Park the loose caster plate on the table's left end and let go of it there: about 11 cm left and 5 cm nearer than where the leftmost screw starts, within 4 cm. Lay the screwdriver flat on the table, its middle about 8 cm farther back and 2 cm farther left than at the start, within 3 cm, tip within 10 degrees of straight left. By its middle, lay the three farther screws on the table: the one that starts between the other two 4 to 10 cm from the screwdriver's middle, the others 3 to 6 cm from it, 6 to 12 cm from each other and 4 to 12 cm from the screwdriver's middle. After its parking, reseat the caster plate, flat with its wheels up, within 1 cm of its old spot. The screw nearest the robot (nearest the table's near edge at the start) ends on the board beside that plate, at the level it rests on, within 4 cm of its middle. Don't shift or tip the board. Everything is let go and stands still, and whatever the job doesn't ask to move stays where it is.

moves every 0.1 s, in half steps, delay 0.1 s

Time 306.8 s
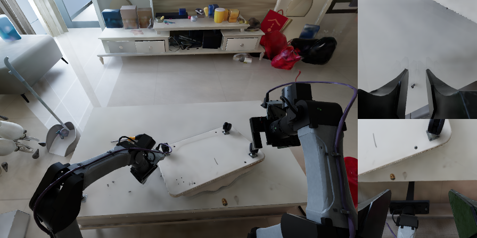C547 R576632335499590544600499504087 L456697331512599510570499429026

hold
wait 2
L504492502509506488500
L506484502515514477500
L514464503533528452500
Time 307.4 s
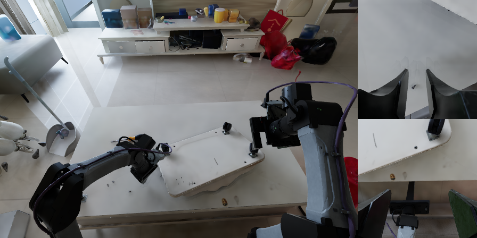C547 R576632335499590544600499504087 L456698331512599512570500429026

L527440512550542429500
L548438527561550411500
L572444540566556404500
L588462543562556407500
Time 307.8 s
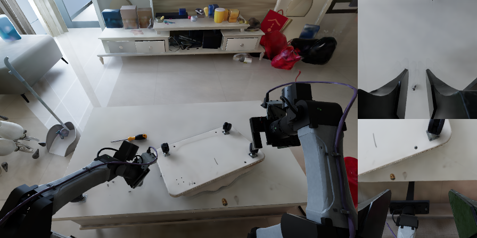C547 R576632335499590544600499504087 L455694329541588525561495421026

L592468539557554411500
L590466539553546423500
L584470539548540433500
L576480535539530450500
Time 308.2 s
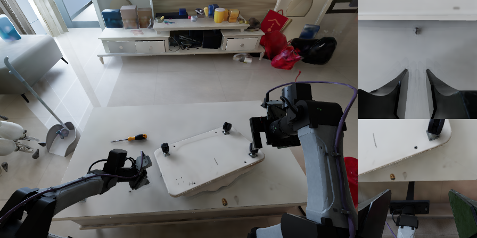C547 R576632335499590544600499504087 L464696332573561530543492410026

L564486528532522462500
L553482523524516471500
L543484515517512477500
L534484506513512483500
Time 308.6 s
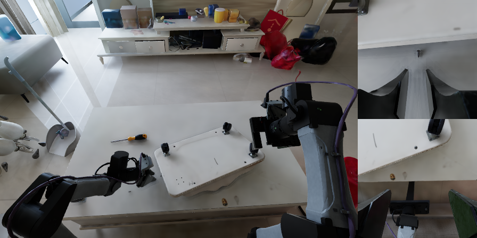C547 R576632335499590544600499504087 L470698337583546532537497407026

L524486499509510486500
L516488495507510488500
L515492491505510490500
L513496489502510492500
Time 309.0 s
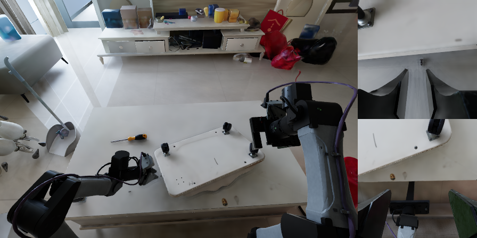C547 R576632335499590544600499504087 L472697338585542533537500407026

L513498487500510492500
L511498489500508494500
L508498492500506496500
L504498496
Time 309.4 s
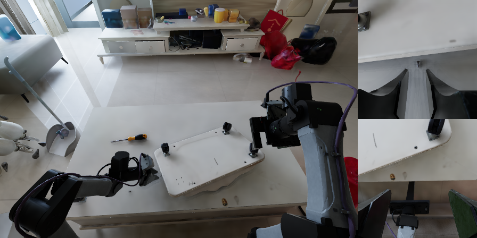C547 R576632335499590544600499504087 L474696337587539531534499406026

hold
hold
hold
hold
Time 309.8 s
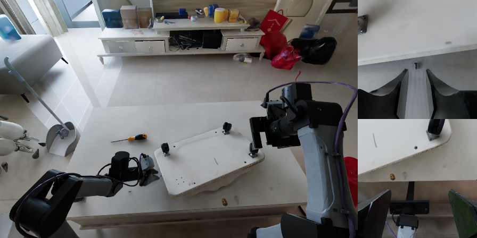C547 R576632335499590544600499504087 L474696337588538529532499405026

L508508504500498498500
L516516507502496496500
L521520509502494496500
L521516513504492496500
L515508521506490496500
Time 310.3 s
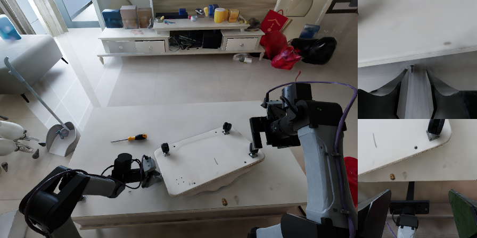C547 R576632335499590544600499504087 L477699336589537528531497405026

L509508523504490498500
L503512520502490502500
L499514516500490504500
L497514514498490504500
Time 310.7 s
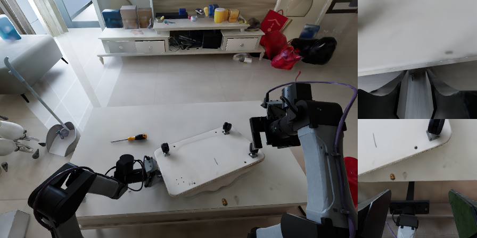C547 R576632335499590544600499504087 L479700337590533529531499405026

L495514512498490504500
L493514512498492506500
L493514512496492506500
L491514512496492506500
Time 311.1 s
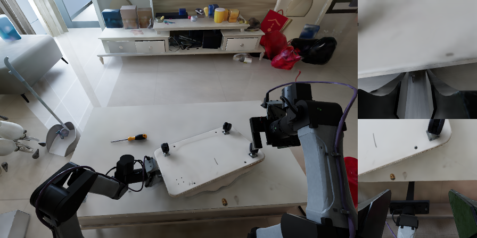C547 R576632335499590544600499504087 L480700337590533529531499405026

L493514510496492506500
L493514510496492506500
L493514510496492506500
L492514506496494506500
L492514502496496506500
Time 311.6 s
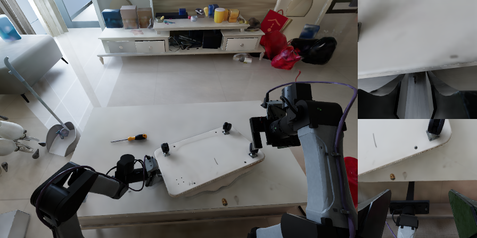C547 R576632335499590544600499504087 L480700339589533531533500406026

L492512500496498504500
L494510500
L494510498
L496510496
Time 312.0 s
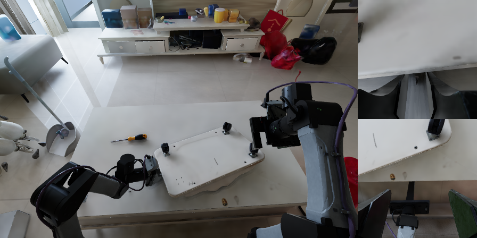C547 R576632335499590544600499504087 L480700339589533532534500406026

L496510496
L496510496
L496510496
L496510496
L496510496
L496510496
L496510496
L494508494
L490508493
L490508493
L490508491
L490508491
L490508491
L490508491498500504474
L490508491498500504474
L490508491498500504488
L490508491
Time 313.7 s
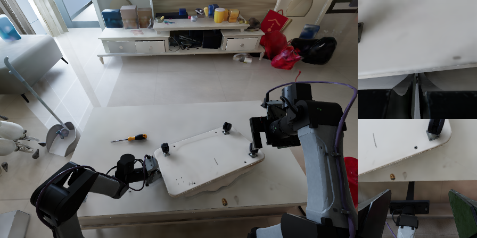C547 R576632335499590544600499504087 L480700339589533532534500406004

L490508493
L490508491
L490508491
L490508491
L490508493
L490508491
L490508491
L490508491
L490508491
L490508491
L490508491
L490508491
L490508491
L490508491
L490508491
L479494489
L469482484
L453468485496494504497
L445452485498492502497
L428432506498478504497
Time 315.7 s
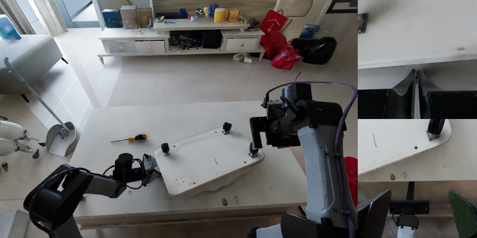C547 R576632335499590544600499504087 L475700339586538534538497407004

L416408529502466504497
L409408583506450506497
L410422627504438506497
L414438661506428502497
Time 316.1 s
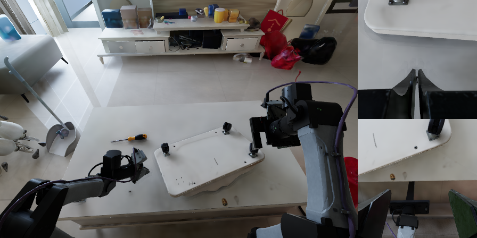C547 R576632335499590544600499504087 L460694345572548550558496419004

L414446675510422499497
L420458660514426493497
L427452650523430487497
L451456617529450486497
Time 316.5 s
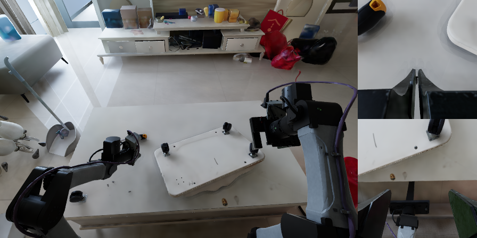C547 R576632335499590544600499504087 L446696367544556570585499448004

L472460597535466484497
L494452572535484484497
L505450556533494484497
L508456543529500486497
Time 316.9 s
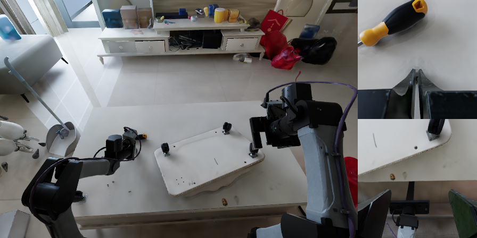C547 R576632335499590544600499504087 L440700376529554579594501465004

L510462535525502487497
L510468529523504487497
L509474523519504489497
L509480519517504489497
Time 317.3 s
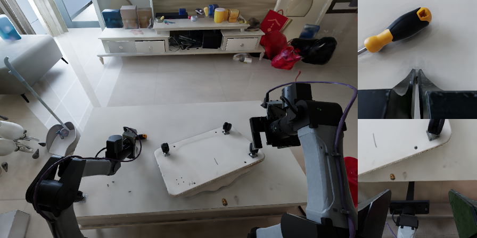C547 R576632335499590544600499504087 L440700379528550582594502466004

L509488515515504489497
L509492513513506491497
L508496508511506491497
L508498502509506490497
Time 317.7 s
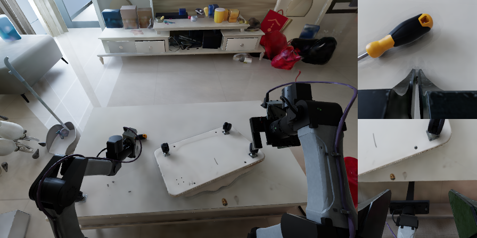C547 R576632335499590544600499504087 L440700381528546584594502467004

L508498500506506492497
L506498498504506492497
L506498496502506492497
L506498496502506492497
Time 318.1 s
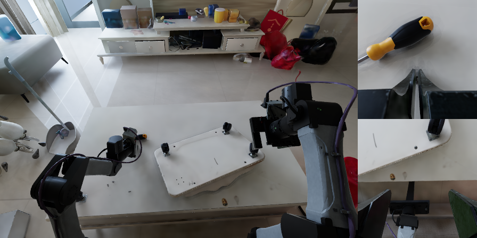C547 R576632335499590544600499504087 L440700382528544585594503467004

L506498496502506492497
L506498494502506492497
L506498494502506494497
L506498494502504496497
L506498496
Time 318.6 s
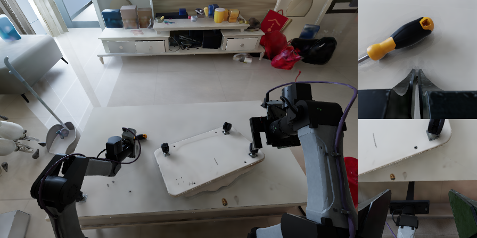C547 R576632335499590544600499504087 L440700381530543585594501467004

L506498496
L506498498
L506498498
L504498498498502498514
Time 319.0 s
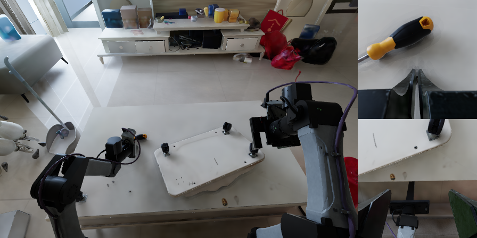C547 R576632335499590544600499504087 L440700381530542585594501466004

L502498500498502498509
L502478500498502500506
L502456500
L497424490495506512500
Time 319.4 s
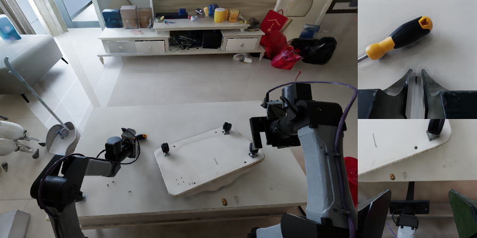C547 R576632335499590544600499504087 L440700381531542585594500466013

L491392481495510520500
L482390467492524542500
L476388463492538560500
L469412444488556573500
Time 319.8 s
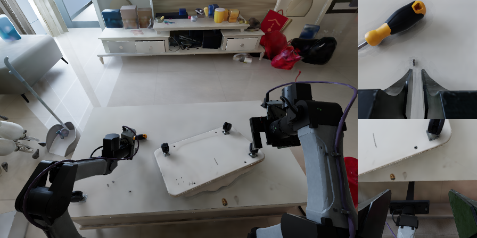C547 R576632335499590544600499504087 L439695373531557576591504459013

L462442424481570583500
L458464403473586585514
L456468395469598584514
L454462389465616576508
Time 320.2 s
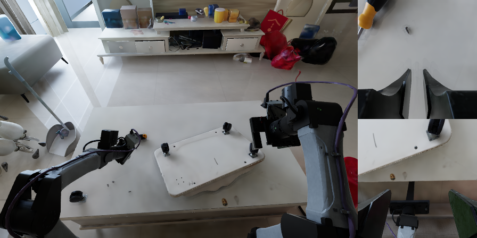C547 R576632335499590544600499504087 L433694360528579554568523430022

L451458383464628568500
L451458383463634554500
L451460383460632540500
L459478409468610526500
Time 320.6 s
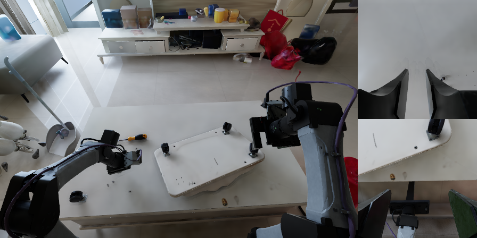C547 R576632335499590544600499504087 L426695341522596516511513401026

L470498434477588515500
L480508467489558509500
L483516483494536508500
L486508493498522506500
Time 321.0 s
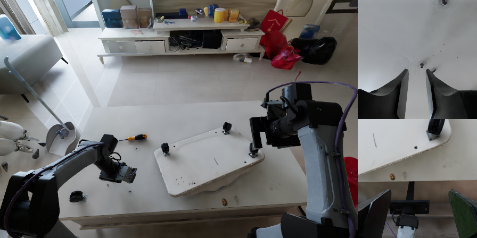C547 R576632335499590544600499504087 L423697332519598495473500404026

L488496501502514506500
L488486505506510504500
L488486505506508504500
L490486505506508506500
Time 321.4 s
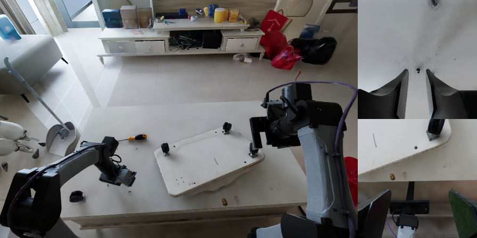C547 R576632335499590544600499504087 L423699330518598491468498405026

L490484507506506504500
L490484507506506504500
L492484508506504504500
L494484506504502504500
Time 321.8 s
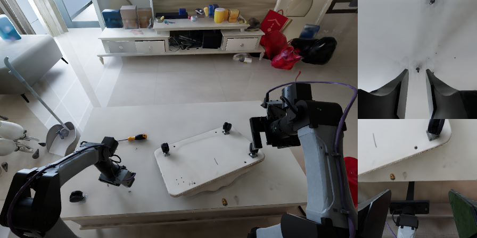C547 R576632335499590544600499504087 L422699330517598491466498406026

L498484506
L500484504
L502486506
L502490508
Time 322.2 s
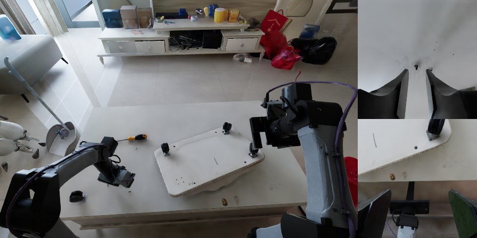C547 R576632335499590544600499504087 L421698330516598492465497406026

L504494506
L502498504
hold
hold
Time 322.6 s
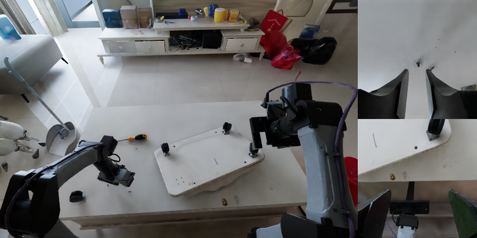C547 R576632335499590544600499504087 L421697331516599493465499406026

hold
hold
L498510498500500500492
L496520498500500500492
L494526498500500500495
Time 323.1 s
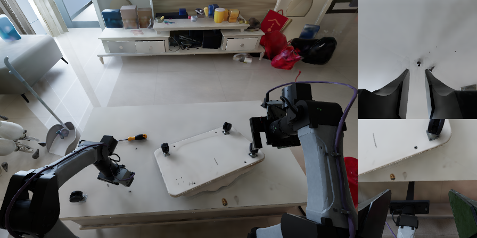C547 R576632335499590544600499504087 L421697331516599493465499406021

L494534498
L494538496
L494542494
L494540496
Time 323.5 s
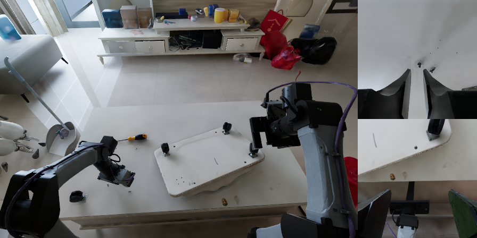C547 R576632335499590544600499504087 L421698331516599494465500406019

L494540496
L494538496
L494536492
L494536492
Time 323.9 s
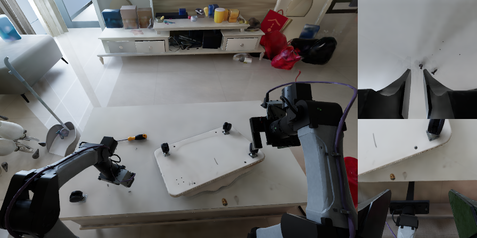C547 R576632335499590544600499504087 L421699332516599495465501406019

L493536490
L493536490
L493536488494500500500
L495528490
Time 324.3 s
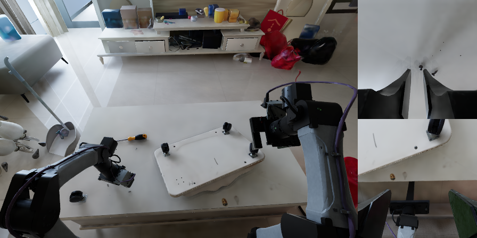C547 R576632335499590544600499504087 L421701332516599495465500406019

L498514498
L500510500
L500510500
L500510500
L500510500
L500510500
L500510500
L500510500
L500510500
L500508500
L500510500
L500510500500500500482
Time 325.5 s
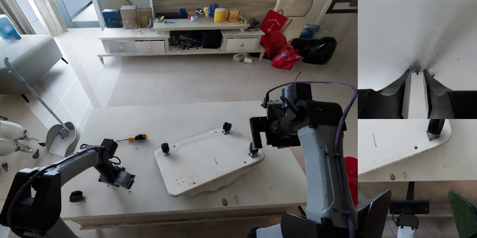C547 R576632335499590544600499504087 L420702331516599493465499406019

L500510500500500500482
L502510502500500500493
L502508502
L502508502
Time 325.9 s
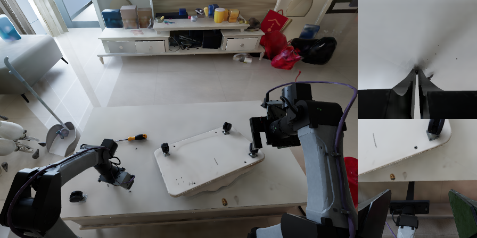C547 R576632335499590544600499504087 L420702330515599493465498406005

L502508502
L502488504
L502466506500498500497
L506448534500468502497
L510428563500438506497
L516438595499398510497
L518462599493372512497
L518480597490352507497
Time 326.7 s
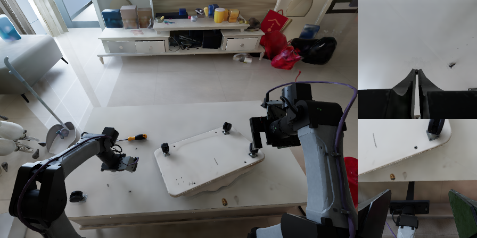C547 R576632335499590544600499504087 L421695344515599501493502400005

L522484597492342506497
L524478600496336502497
L526474602500334500497
L525478590500346496497
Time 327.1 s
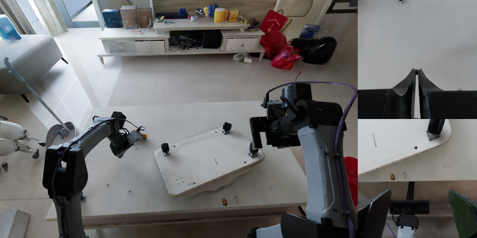C547 R576632335499590544600499504087 L424696365510599510561502421005

L522482575500358492497
L516502541496392494497
L509520521496420496497
L502524498494448498497
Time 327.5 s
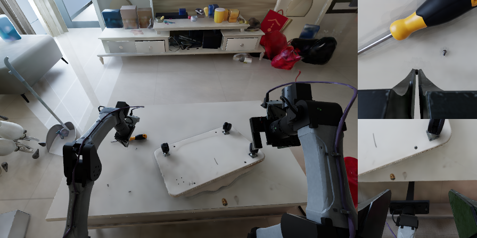C547 R576632335499590544600499504087 L428696379505598517595501470005

L502518498496468500497
L502512502500480500497
L500514502500486502497
L498516500500490502497
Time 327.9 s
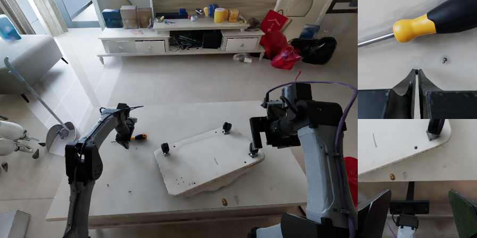C547 R576632335499590544600499504087 L428699378503599515599499484005

L498516504500492502497
L500510504502492502497
L500504506502492502497
L500502506502494502497
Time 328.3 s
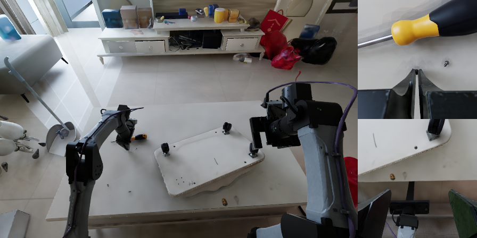C547 R576632335499590544600499504087 L428702378503599514599499485005

L500500506502494500497
L500500506502494500497
L500498506502494500497
L500498506502494502497
L500500504
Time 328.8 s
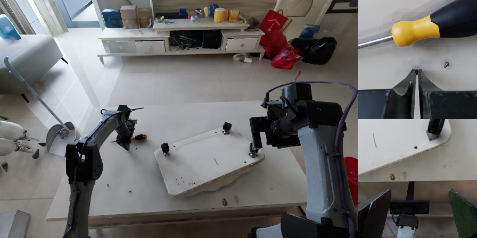C547 R576632335499590544600499504087 L428702378503599514599499486005

L500498504
L502496506
L502496504
L502496504
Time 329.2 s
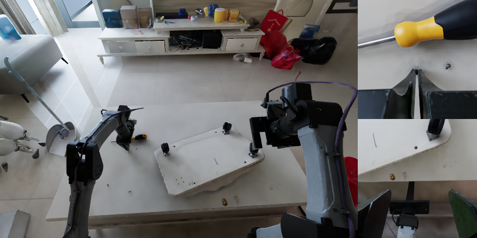C547 R576632335499590544600499504087 L428702378501599514599500488005

L502494504
L504494504
L502494504502502498514
L500496502502502498509
L500476498500502498506
L500454496
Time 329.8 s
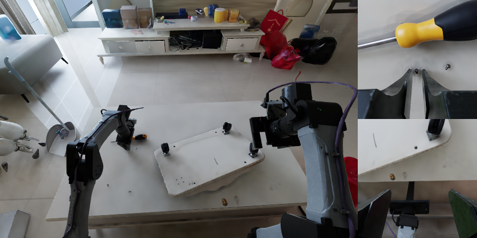C547 R576632335499590544600499504087 L428702379501599515599500488014

L492426469500492500500
L482410435496482500500
L467426382492466500500
L456430355496452500500
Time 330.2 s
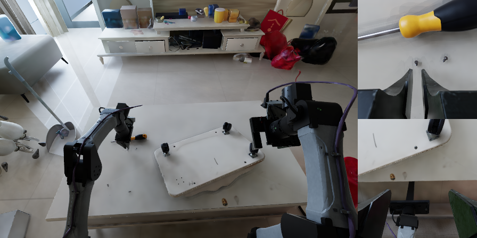C547 R576632335499590544600499504087 L427697376501599515600500492013

L447446341504440500513
L445466348512432501513
L448480359514434501509
L454486371516436501500
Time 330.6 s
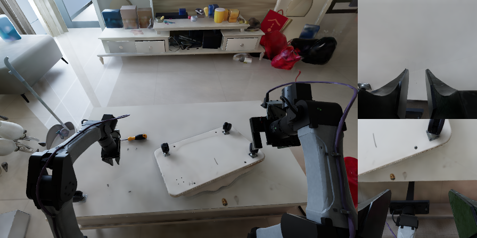C547 R576632335499590544600499504087 L419691347496600508598502520025

L465506410516450501500
L476528438514462503500
L486536473512476503500
L493532490510486501500
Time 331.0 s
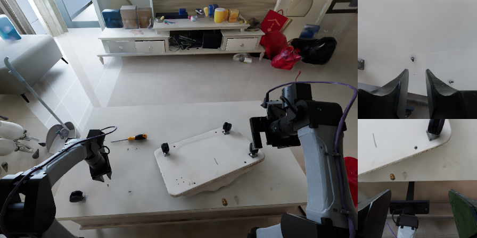C547 R576632335499590544600499504087 L414694331493599510590502543026

L496512500510492501500
L496502502508496500500
L494498494
L495498488
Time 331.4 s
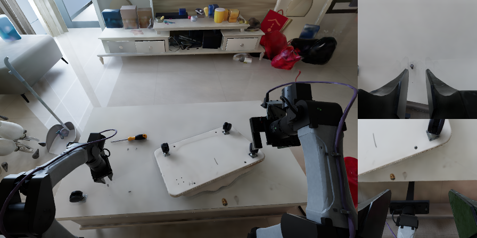C547 R576632335499590544600499504087 L414697332492599513589501546026

L495498486
L495498484
L497496486
L496494492
